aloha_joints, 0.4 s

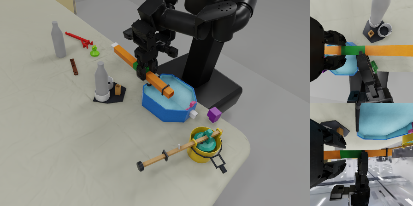R joints 14 -16 47 -106 85 28 -7, 392 16 179, 93 35 -10, 11 -1 99, 47. L joints -78 25 -95 -101 7 78 -75, 396 96 173, -18 6 -98, -98 -1 18, 33. Camera 989 687 865, -52 -46 -72, -75 65 13
[-1.364, 0.428, -1.665, -1.758, 0.129, 1.358, -1.301, 0.40, 0.252, -0.282, 0.812, -1.843, 1.481, 0.495, -0.127, 0.58]

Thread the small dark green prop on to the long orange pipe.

[-1.364, 0.427, -1.665, -1.757, 0.129, 1.357, -1.301, 0.00, 0.279, -0.339, 0.858, -1.890, 1.470, 0.550, -0.145, 0.59]
